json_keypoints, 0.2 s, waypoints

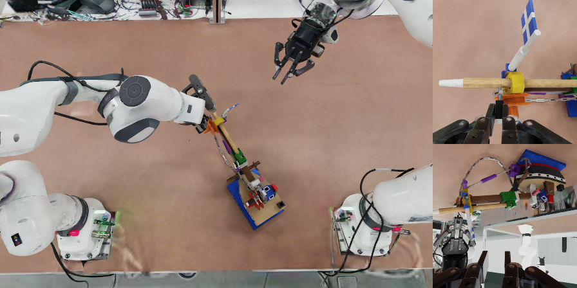R 371 -178 374, -73 56 -40, -60 -80 -2, 22. L 288 63 263, 25 -37 -89, -87 -48 -5, 10. Camera -85 18 1042, 34 0 -94, -1 -100 -1
{"right": {"points": [458.4, -244.9, 421.6, 383.4, -161.4, 374.1, 358.4, -195.0, 373.0]}, "left": {"points": [257.9, 107.5, 370.8, 275.0, 55.9, 262.7, 301.4, 70.5, 264.2]}}

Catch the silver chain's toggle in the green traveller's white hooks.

{"right": {"points": [458.9, -243.9, 422.3, 383.0, -161.4, 374.7, 358.6, -194.5, 373.9]}, "left": {"points": [271.4, 117.2, 370.3, 292.5, 68.2, 262.3, 310.0, 77.8, 263.2]}}
